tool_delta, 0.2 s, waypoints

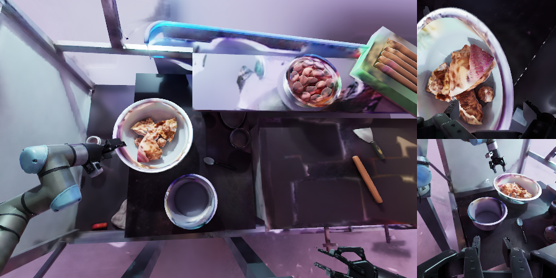R 372 580 -215, -73 64 25, 33 0 95, 34. L -326 835 134, 37 90 24, -75 44 -49, 88. Camera 993, 8 97 22, 100 -8 0

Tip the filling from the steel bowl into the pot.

R500499500500500500499 L504506514500500500500
